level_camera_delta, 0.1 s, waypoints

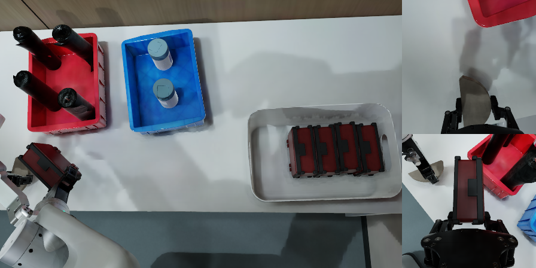R -352 700 86, -33 81 48, 66 -17 73, 46. L -519 813 114, 4 98 18, 98 -1 -18, 45. Camera 861, -9 96 25, 100 9 0

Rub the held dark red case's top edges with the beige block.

R517495500515493491454 L499456503506497497495
